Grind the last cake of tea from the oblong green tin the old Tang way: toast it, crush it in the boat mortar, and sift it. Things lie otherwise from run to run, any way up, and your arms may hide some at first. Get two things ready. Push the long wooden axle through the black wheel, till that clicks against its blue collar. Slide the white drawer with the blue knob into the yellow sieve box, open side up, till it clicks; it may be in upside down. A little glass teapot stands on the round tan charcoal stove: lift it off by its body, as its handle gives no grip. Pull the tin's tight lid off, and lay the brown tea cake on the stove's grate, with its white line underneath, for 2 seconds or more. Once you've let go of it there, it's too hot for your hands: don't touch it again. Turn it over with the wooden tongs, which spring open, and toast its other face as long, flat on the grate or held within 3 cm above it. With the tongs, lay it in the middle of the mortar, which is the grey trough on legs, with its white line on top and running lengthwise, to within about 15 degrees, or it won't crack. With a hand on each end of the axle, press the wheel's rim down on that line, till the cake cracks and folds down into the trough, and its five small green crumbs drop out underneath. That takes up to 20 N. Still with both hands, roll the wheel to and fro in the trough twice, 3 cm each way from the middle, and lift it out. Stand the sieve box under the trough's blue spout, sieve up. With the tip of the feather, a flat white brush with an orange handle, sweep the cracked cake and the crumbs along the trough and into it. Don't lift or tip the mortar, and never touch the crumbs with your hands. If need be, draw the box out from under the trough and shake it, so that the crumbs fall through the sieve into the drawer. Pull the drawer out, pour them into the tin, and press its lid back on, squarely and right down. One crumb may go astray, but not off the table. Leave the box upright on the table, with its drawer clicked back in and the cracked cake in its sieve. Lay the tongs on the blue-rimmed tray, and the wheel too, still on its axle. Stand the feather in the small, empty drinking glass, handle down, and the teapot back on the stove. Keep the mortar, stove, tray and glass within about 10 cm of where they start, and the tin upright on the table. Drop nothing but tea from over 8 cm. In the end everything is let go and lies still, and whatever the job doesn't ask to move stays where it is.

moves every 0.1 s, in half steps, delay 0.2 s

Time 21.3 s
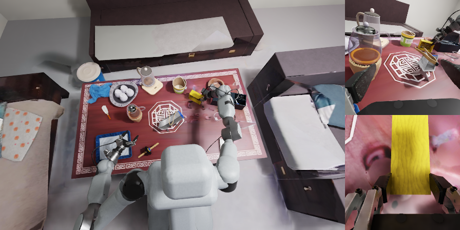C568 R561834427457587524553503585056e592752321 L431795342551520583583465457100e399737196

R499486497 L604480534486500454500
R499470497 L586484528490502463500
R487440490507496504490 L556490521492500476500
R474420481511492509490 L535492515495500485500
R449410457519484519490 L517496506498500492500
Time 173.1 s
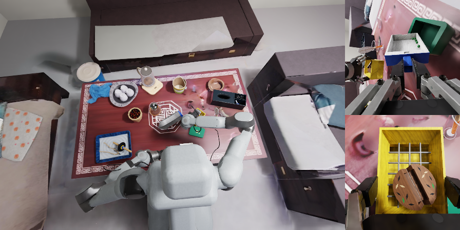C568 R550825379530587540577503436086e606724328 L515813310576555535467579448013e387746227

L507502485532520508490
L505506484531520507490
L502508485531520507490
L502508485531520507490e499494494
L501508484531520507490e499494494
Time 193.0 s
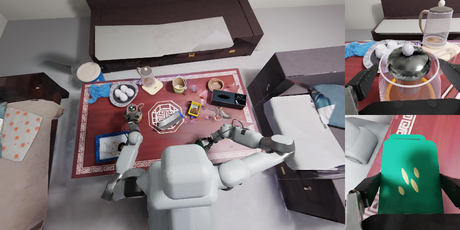C568 R548828309442577473460503592088e643711289 L415804394477534591597500525097e411773234

R448500474502498501490 L506484475
R460500477 L515470450
R471498482e497514501 L519458432
R486508492e497514501 L524452420
R493516496 L525450419
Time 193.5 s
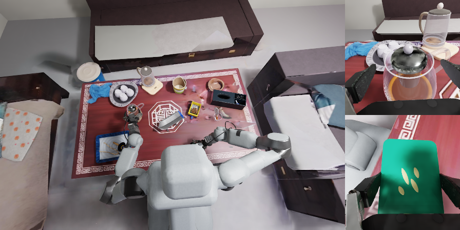C568 R537828304443577473459502591088e641713293 L416800387476534591597500525100e410771228

R499526502 L524454423
R502530501 L521458428e505470432
R503526499 L515470450e507478450
R504524500 L511480467
R504522500 L505488484
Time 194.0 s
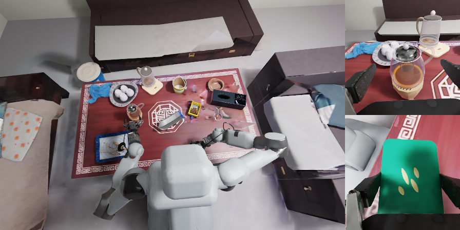C568 R536833304442577473459501591088e640716294 L421790369477534591597500525100e408763213

R505522503 L503494492
R508524503
R508524503
R510520504
R511518502
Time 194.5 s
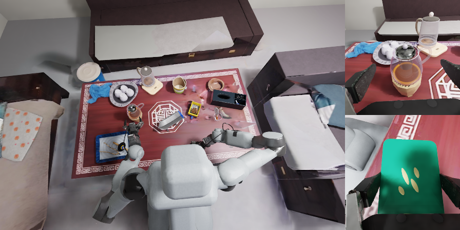C568 R536836303441576472459501591089e638718296 L422788367477534591597500525100e408761210

R513516501
R513516501
R513514501
R513514501
R512514500
R512514500
R510508499
R507504500
R506498499
R504494498
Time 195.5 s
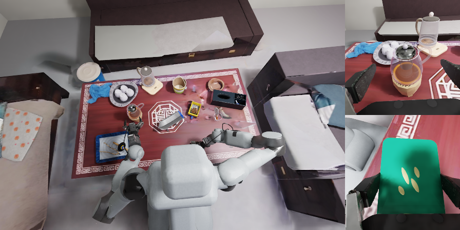C568 R535837304441576473459501591089e638719296 L422788366477534591597500525100e408761210

R503494499501500498514
R500496500500500500513
R499496502500500500512
R499496502500500500505
R507486507
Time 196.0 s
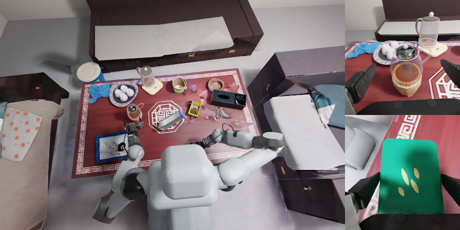C568 R536836303443577473459502591098e639718295 L422788366477534591597500525100e408761210

R517474511
R534450521
R547430527
R551426532
R546430529
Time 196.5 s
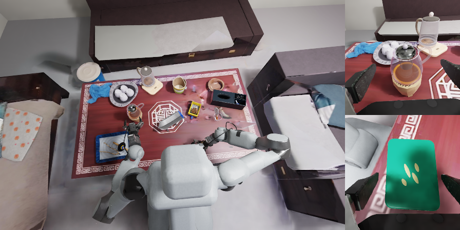C568 R542829304443577472459503591100e642714291 L422788366477534591597500525100e408761210

R531450522
R519466519
R506482509e506500483
R501492506e503504488
hold
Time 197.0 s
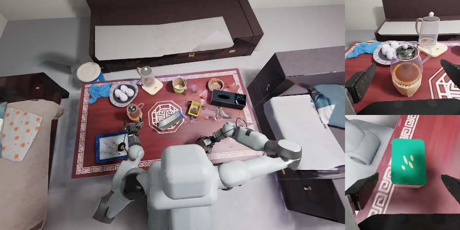C568 R551818309443577472459502591100e646707281 L422788366477534591597500525100e408761210

hold
hold
hold
hold
hold
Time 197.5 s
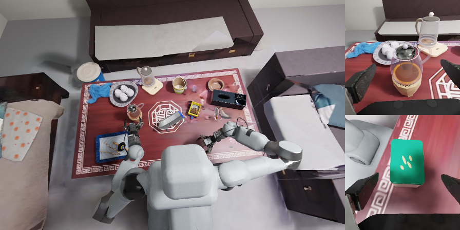C568 R551817309443577473459502591100e646708279 L422788366477534591597500525100e408761210

hold
hold
hold
hold
hold
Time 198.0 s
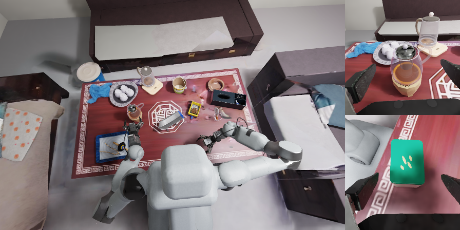C568 R551817309443577473459502591100e646708279 L422788366477534591597500525100e408761210

hold
hold
hold
hold
hold
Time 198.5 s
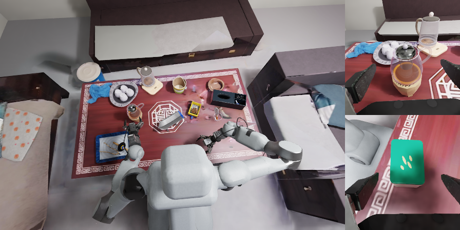C568 R551817309443577473459502591100e646708279 L422788366477534591597500525100e408761210

done
